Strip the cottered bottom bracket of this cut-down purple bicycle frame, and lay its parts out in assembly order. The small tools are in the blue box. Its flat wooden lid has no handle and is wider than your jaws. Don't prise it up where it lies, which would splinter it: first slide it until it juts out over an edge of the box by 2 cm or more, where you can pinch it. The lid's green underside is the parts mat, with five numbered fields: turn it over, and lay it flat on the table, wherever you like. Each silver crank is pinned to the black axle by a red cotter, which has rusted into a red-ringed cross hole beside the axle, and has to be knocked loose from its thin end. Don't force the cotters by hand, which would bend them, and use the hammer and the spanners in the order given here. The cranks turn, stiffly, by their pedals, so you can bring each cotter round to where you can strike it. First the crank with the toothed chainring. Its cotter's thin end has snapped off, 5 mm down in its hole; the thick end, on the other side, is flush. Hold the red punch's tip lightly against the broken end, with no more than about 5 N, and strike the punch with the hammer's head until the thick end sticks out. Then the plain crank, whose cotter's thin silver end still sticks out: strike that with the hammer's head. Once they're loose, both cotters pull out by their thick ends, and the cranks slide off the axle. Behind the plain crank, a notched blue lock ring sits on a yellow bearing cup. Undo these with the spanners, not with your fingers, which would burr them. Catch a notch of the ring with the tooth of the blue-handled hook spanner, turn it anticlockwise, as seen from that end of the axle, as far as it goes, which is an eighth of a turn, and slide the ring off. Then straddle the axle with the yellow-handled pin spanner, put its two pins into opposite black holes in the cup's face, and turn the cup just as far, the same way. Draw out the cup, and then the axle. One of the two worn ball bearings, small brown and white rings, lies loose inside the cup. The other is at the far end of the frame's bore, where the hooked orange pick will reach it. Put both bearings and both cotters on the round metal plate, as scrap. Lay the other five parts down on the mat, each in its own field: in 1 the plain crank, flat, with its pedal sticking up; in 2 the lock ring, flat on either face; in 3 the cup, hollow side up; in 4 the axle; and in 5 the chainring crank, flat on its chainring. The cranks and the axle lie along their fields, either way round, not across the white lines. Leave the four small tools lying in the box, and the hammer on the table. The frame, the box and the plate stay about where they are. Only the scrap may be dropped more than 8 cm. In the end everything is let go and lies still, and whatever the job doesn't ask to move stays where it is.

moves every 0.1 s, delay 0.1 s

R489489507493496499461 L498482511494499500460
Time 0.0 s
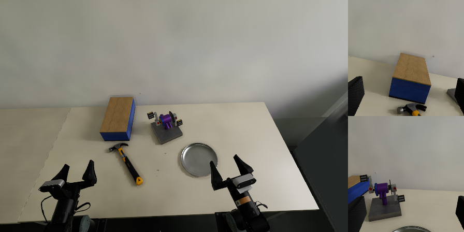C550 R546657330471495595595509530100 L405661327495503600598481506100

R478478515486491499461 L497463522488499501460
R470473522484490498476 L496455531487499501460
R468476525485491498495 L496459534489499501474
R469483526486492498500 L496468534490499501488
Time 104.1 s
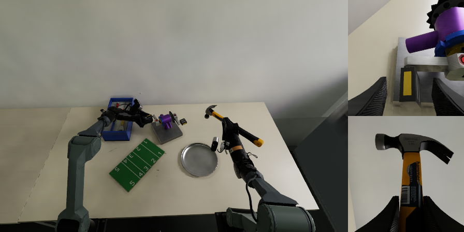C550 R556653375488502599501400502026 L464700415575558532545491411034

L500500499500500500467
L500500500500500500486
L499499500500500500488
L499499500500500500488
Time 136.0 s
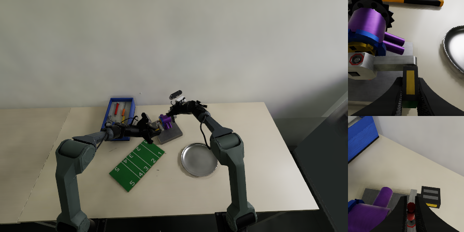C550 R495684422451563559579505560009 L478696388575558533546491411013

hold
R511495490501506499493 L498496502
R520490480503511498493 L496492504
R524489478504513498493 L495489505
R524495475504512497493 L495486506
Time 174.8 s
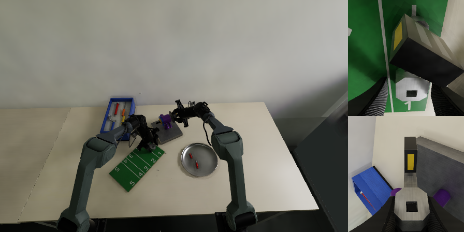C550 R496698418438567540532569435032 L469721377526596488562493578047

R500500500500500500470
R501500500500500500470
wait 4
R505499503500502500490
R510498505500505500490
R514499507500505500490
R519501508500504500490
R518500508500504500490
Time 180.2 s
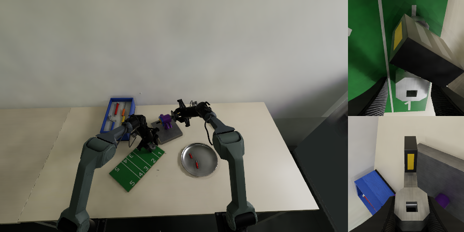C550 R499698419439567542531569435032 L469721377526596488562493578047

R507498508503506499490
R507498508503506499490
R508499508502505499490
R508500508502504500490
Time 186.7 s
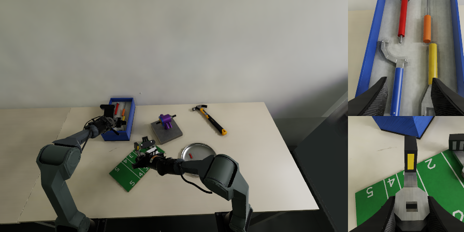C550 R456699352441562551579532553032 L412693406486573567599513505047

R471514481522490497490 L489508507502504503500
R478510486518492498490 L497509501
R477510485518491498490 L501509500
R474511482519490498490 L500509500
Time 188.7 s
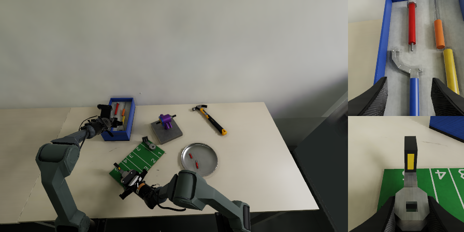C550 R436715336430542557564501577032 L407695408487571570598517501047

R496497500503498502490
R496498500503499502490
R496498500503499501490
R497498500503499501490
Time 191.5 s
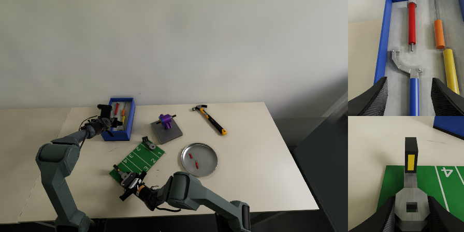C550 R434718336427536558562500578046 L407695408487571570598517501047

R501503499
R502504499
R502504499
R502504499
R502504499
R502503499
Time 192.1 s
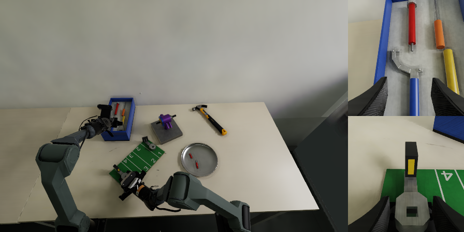C550 R434718336427536558562500578047 L407695408487571570598517501047

R502503500
R502502500
hold
hold
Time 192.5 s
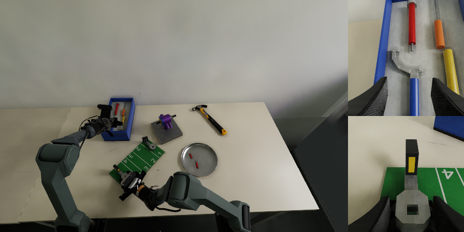C550 R434719336427537558562500578047 L407695408487571570598517501047

hold
hold
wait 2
R504493495 L499510503500500500477
R508487491 L498519507500500500477
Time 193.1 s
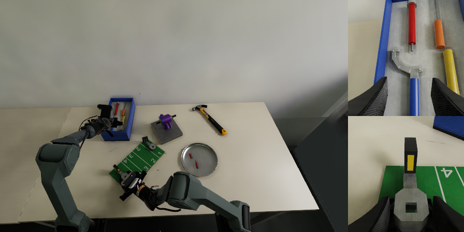C550 R435719336427538558562499578047 L407695408487571570598517501041

R510481488 L499526509499500500489
R511478488 L498527508
R521480494499502501500 L498521505
R531482501498504501500 L498516503
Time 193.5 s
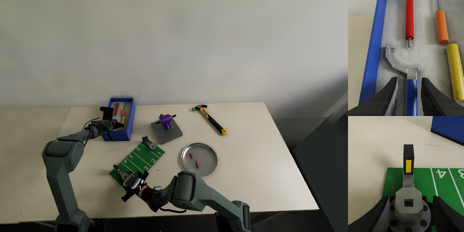C550 R439714333427538557562500578047 L407703411487571569598518501024

R538484506497506501500 L498513501
R528486508498506502500 L498509500
R529485508498506503500 L498506499
R532483508498506503500 L498505497
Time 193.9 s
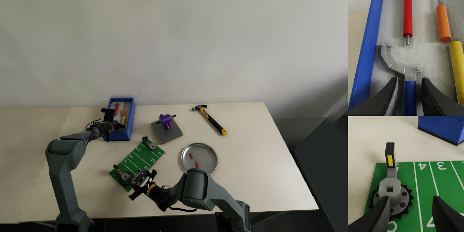C550 R450709334431541559566502575047 L407706412487570570598517500024

R539481509498507502500 L498504497
R527485507499505502500 L498504497
R527486507499505502500 L498505497
R532485507498506502500 L498504497
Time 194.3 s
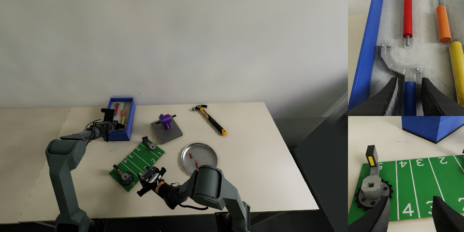C550 R461705336434542562570505571047 L407706412487570570599517501024

R539484508497507502500 L498504497
R528488506498505502500 L499503498
R528490505498505501500 L499503498
R531488505497505501500 L499503498
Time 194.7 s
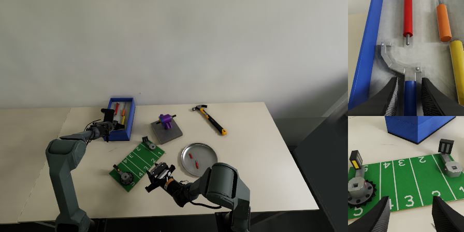C550 R471700339437543565574508567047 L407706412487570570599517501024

R538486506497506500500 L499502498
R528490505498505500500 L499502498
R528491504498505500500 L500502498
R532489505498506500500 L500502498
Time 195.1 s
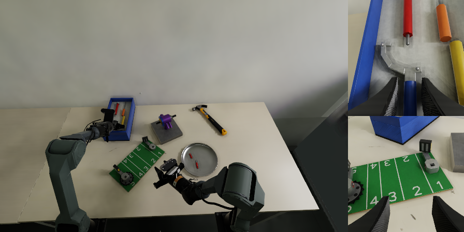C550 R482696341441544567578510562047 L407706412488570570599517500024

R539487506497507500500 L500502498
R529491505498505500500 L500502498
R529492505498505499500 L500502499
R533490505498506499500 L500502499
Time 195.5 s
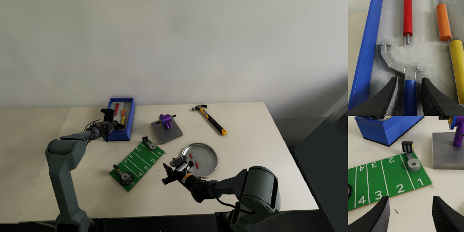C550 R494692343445546570582513555047 L407706412488570570599517500024

R538487506498507499500
R528491504499505499500
R529492504498506499500
R533490505498506499500
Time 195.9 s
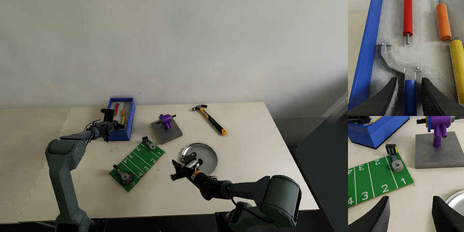C550 R504688345450547573586513550047 L407706412488570570599517500024

R539488506497508499500
R528492504498505499500
R528492503498505498500
R532490504498507498500
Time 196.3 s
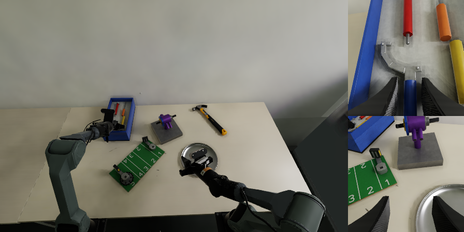C550 R515684347456548576589515542047 L407706412488570570599517500024

R538487505498508498500
R527491504498506499500
R526489504498505499500
R530485506498507499500
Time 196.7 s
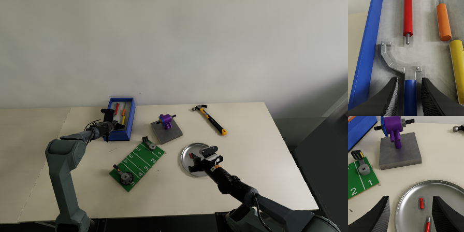C550 R527681348464551578593514534047 L407706412488570570599517500024

R536482508499508499500
R524485506500505499500
R525485505499505498500
R530484506499507498500
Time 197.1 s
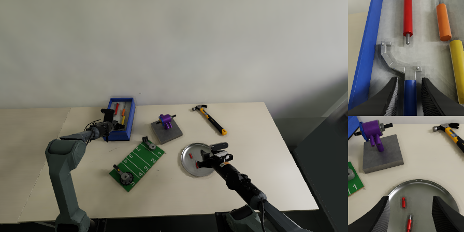C550 R536678350471553580596514525047 L407706412488570570599517500024

R537481507499509498500
R526485506500505498500
R526485506499506498500
R530484507499508499500
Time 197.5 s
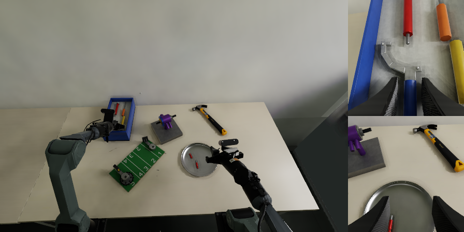C550 R548674352480556581598511516047 L407706412488570570599517500024

R537481508498511499500
R527485506499508499500
R527485505499508498500
R532485506498510498500
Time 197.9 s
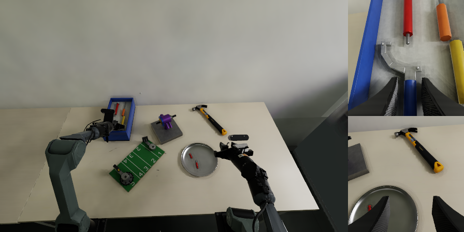C550 R558669354490557582599510505047 L407706412488570570599517500024

R539483507497513498500
R528486506498509498500
R528489505497510498500
R529489506496511498500
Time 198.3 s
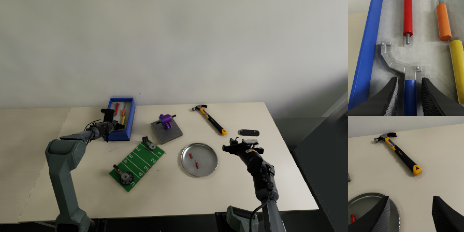C550 R569665355502558581599507493047 L407706412488570570599517500024

R532488506496513499500
R524490505498510499500
R520492504498508499500
R517493504498507499500
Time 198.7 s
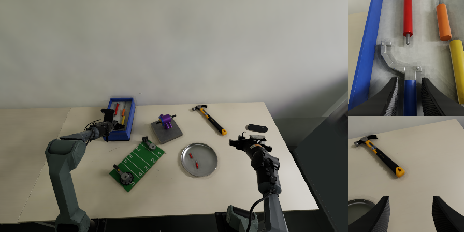C550 R578662356514561578598505479047 L407706412488570570599517500024

R516492505498507499500
R514493505499506499500
R512494504499505499500
R510495504499504500500
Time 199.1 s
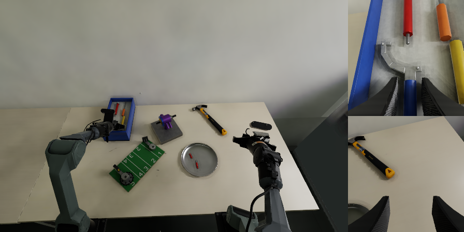C550 R582661357519563575596503472047 L407706412488570570599517500024

R510494504499504500500
R510494504499504500500
R509495504499504499500
R506496504
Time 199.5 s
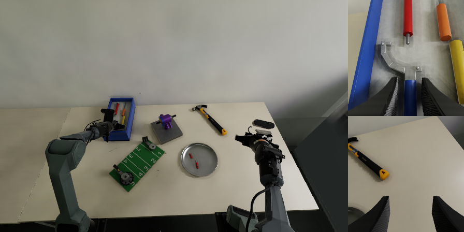C550 R585660357523564573595502468047 L407706412488570570599517500024

R503497504
R501497504
R500497504
R500497504
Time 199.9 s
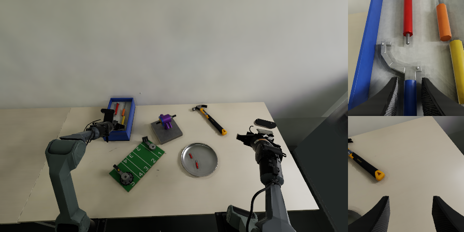C550 R587660357525565572594502466047 L407706412488570570599517500024

R500498503
R499499502
hold
L500501500500500500476
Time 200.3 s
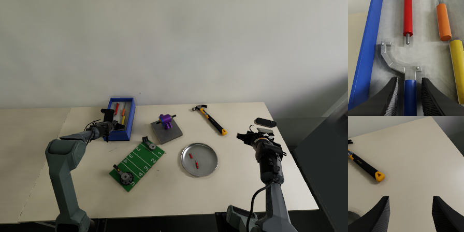C550 R587659358525565572594502466047 L407706412488570570599517500024

L500501500500501500476
L499500500500500501488
L499500501500500501488
L499500501500500500488
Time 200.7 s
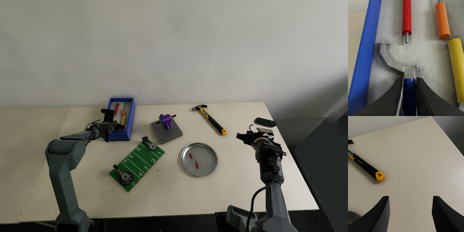C550 R587659358525565572594502466047 L407706411488570570599517500013

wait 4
L500486499501500500490
L501471498502500500490
L503455491
L505440487505499501490
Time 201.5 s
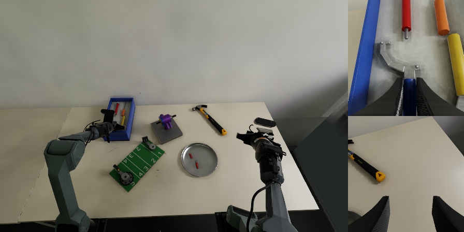C550 R587659358525565572594502466047 L407704409489572568599517499013

L510448488505498497490
L515465488503498492490
L521478492503499488490
L525480495504500487490
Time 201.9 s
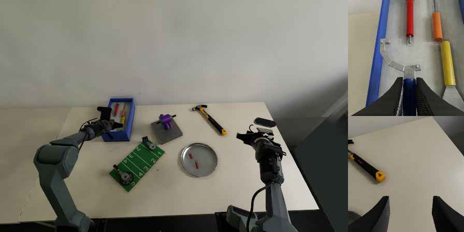C550 R587659358525565572594502466047 L409697403489574567599512503013

L533477494506499482490
L540474491508499478490
L545473489509498475490
L546473490510497474490
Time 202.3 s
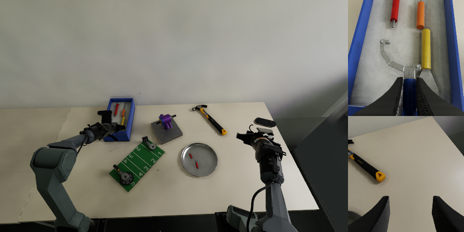C550 R587659358525565572594502466047 L417697398499575566600496506013

L546473491509497473490
L545473491509496472490
L546473492509496472490
L546473493510496472490
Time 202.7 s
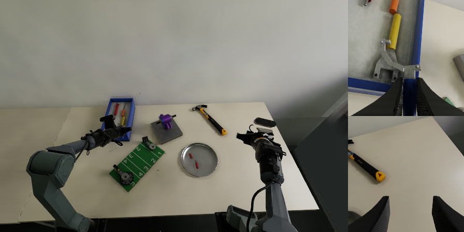C550 R587659358525565572594502466047 L429697392514571569595470512013

L546474495510496473490
L545475496510496474490
L546477497510495474490
L550484494508495473490
